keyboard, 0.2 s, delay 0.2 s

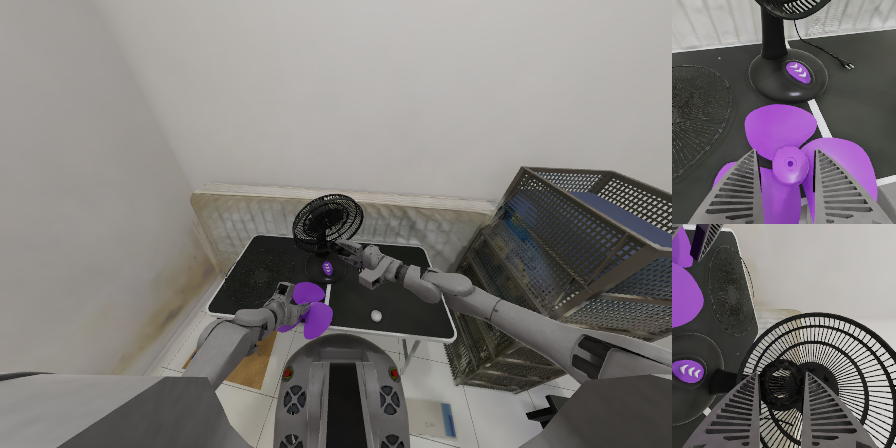R 17 541 527, -77 18 61, -13 -98 12, 55. L -145 724 403, 19 76 62, 96 1 -29, 69. Base. Camera 811, 0 62 78, 100 0 0

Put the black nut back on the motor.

R> a9 r12 w20 i4 e1 x5
